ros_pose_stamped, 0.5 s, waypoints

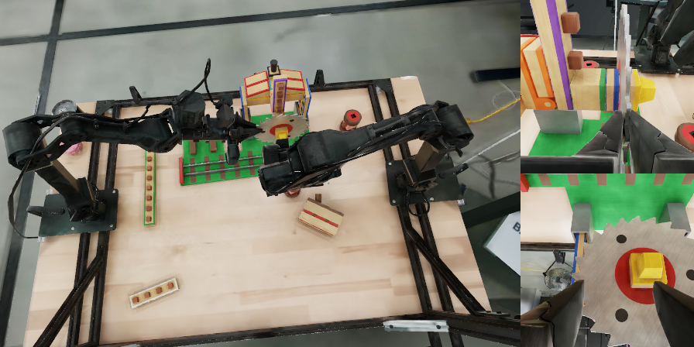R 77 -125 211, 71 3 -71, -4 100 0, 45. L 131 -30 190, 5 -96 -26, -100 -5 0, 3. Camera -261 -15 890, 36 -2 -93, -9 -100 -2
right_pose: {position: {x: 0.0773, y: -0.1253, z: 0.2110}, orientation: {x: -0.017, y: 0.924, z: 0.008, w: 0.382}}
right_gripper: {position: 0.0449}
left_pose: {position: {x: 0.1311, y: -0.0298, z: 0.1900}, orientation: {x: 0.575, y: -0.547, z: 0.442, w: 0.418}}
left_gripper: {position: 0.0029}

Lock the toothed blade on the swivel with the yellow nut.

right_pose: {position: {x: 0.0649, y: -0.1805, z: 0.2083}, orientation: {x: -0.017, y: 0.924, z: 0.004, w: 0.382}}
right_gripper: {position: 0.0458}
left_pose: {position: {x: 0.1306, y: -0.0301, z: 0.1908}, orientation: {x: 0.575, y: -0.548, z: 0.442, w: 0.417}}
left_gripper: {position: 0.0402}
